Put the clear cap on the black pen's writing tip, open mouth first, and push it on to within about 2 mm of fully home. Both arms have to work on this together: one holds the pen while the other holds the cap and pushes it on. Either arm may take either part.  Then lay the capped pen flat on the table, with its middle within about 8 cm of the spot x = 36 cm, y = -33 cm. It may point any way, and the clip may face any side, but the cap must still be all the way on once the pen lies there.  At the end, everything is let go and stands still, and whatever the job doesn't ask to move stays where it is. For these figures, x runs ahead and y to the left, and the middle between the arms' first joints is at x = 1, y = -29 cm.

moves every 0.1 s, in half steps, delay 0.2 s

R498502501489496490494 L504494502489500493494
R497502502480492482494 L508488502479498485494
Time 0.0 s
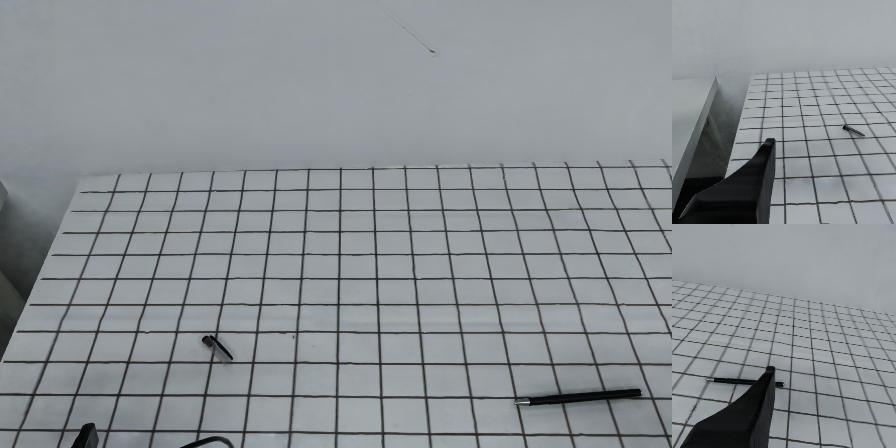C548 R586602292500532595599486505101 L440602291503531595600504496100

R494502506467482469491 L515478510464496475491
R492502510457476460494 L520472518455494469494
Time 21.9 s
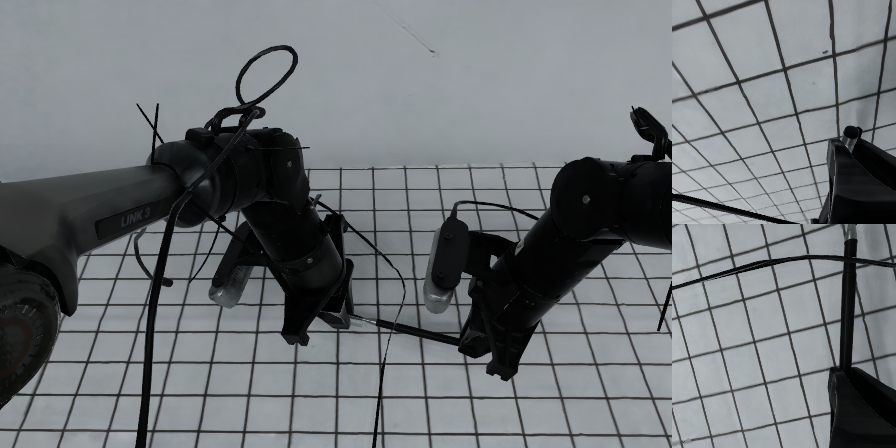C548 R533629322470595501527507596007 L500629331528596498528494596009

R503502498 L497494499
L497494499
L499494498
L497494499
L497494499
L497494499
L497494499
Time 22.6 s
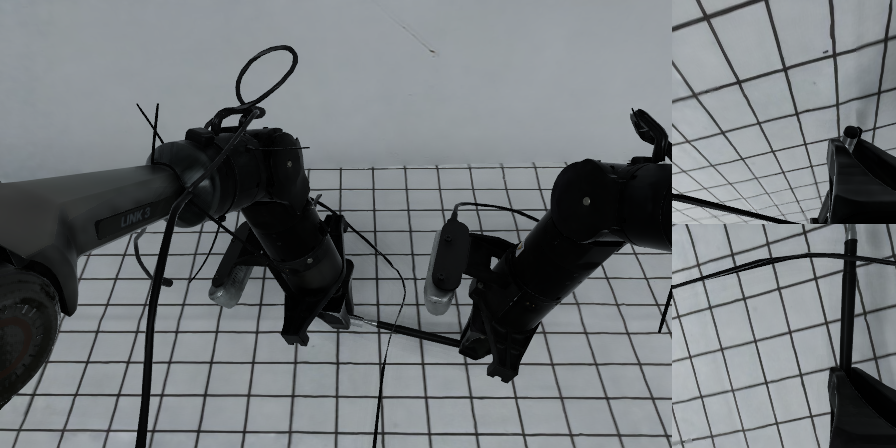C548 R533629322470595501527507596007 L500629331528596498528494596009

L497494499
L499496498
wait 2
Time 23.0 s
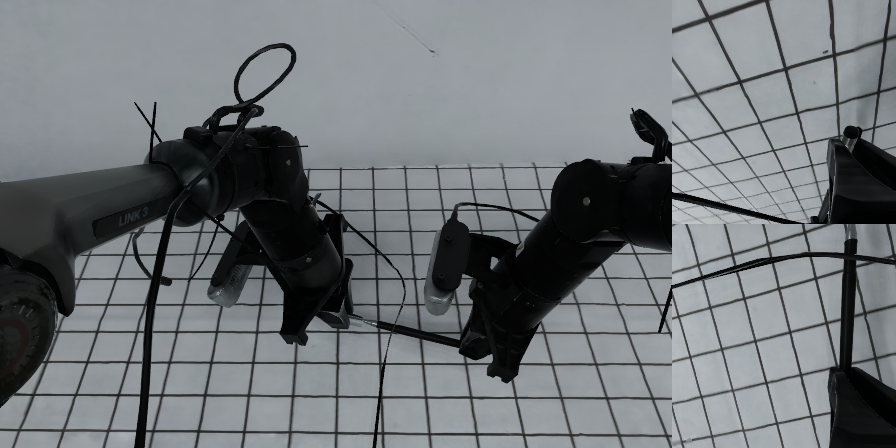C548 R533629322470595501527507596007 L500628331529596498528494596009

hold
hold
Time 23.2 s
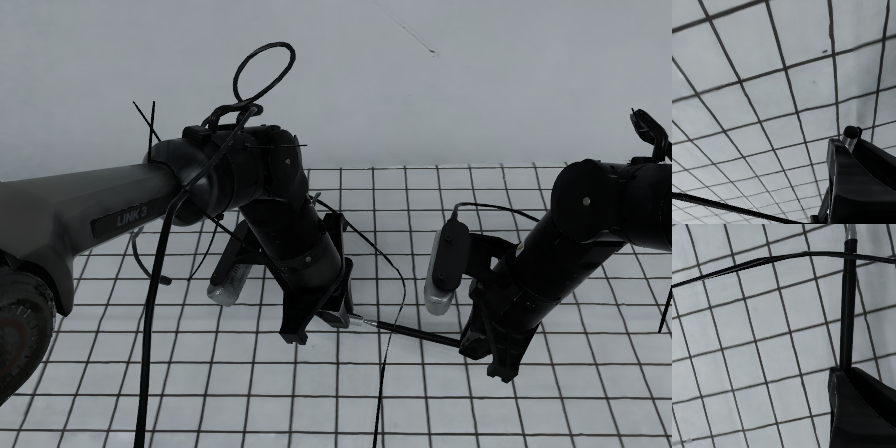C548 R533629322470595501527507596007 L500628331529596498528494596009

L498498501
L498496501
L498496501
L499496503
L499496503
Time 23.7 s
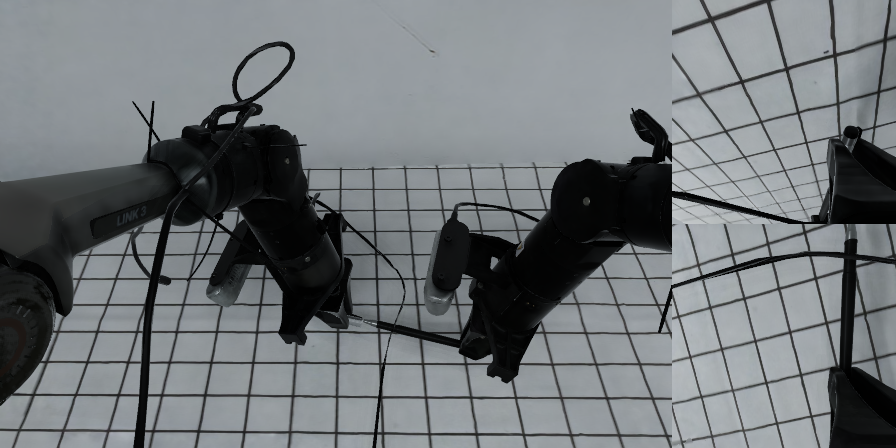C548 R533629322470595501527507596007 L500628330528596497528494596009

L500496504
L500496504
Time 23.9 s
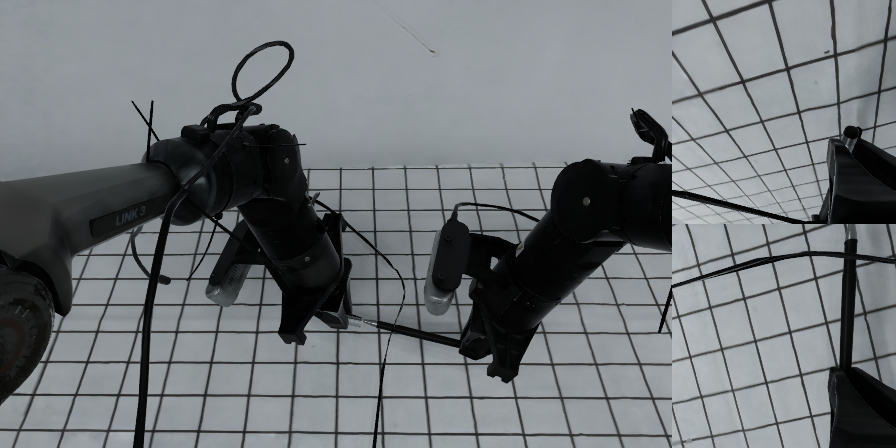C548 R533629322470595501527507596007 L500628331528596497528494596009

L500498504
L500498504
L500498504
L500498504
L500498504
L500498504
L500498504
L502498503
L502498503
L502498503
L502498503
L502498503
L502498503
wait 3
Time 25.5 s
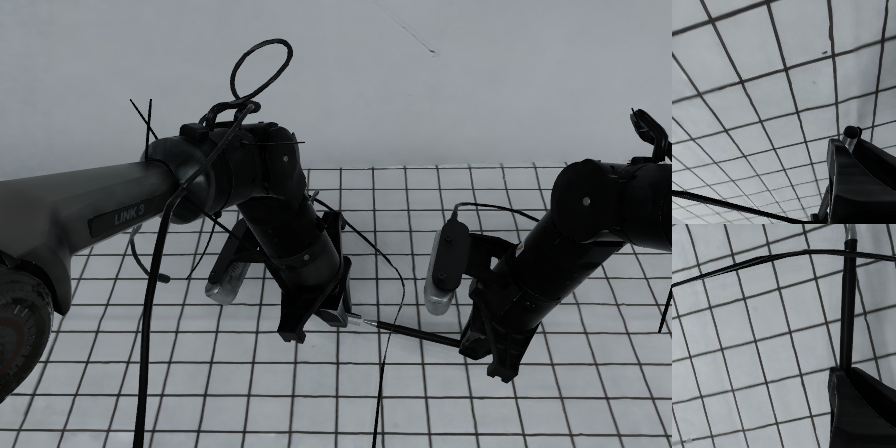C548 R533629322470595501527507596007 L500627331529596498528494596009

hold
L503500498
L506502499
L512502497
L514502496
L515502493
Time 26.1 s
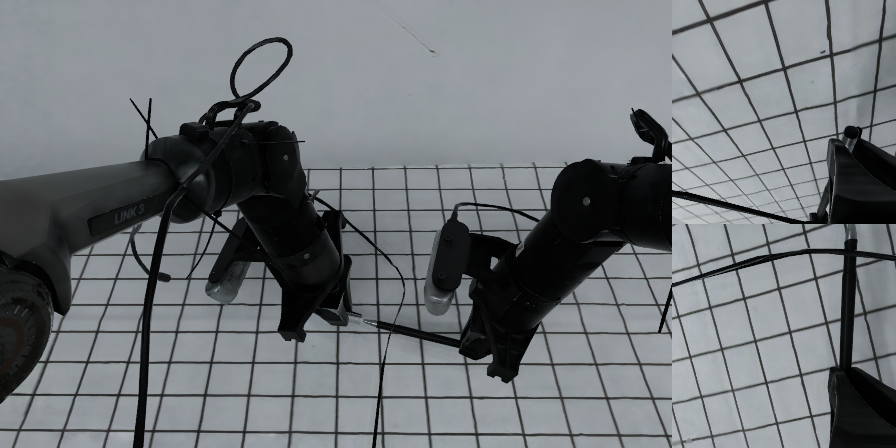C548 R533629322470595501527507596007 L500627331529596498528494596009

L516504492
L521504492
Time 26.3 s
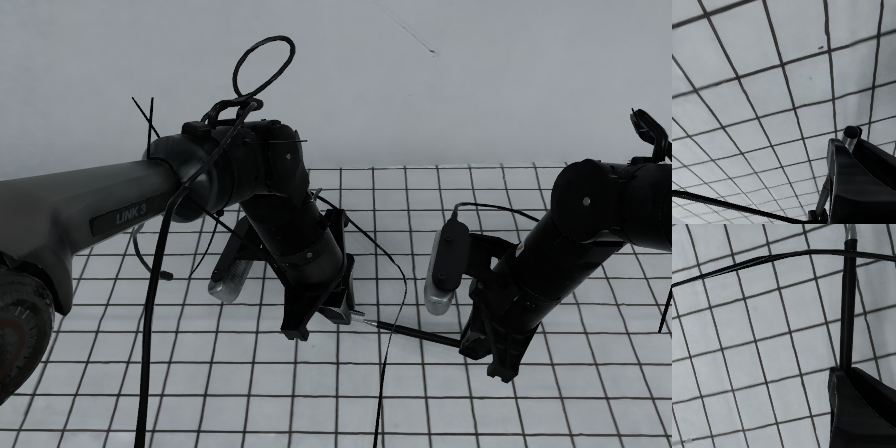C548 R533629322470595501527507596007 L501627331529596498528493596009

L521506492
L525504492
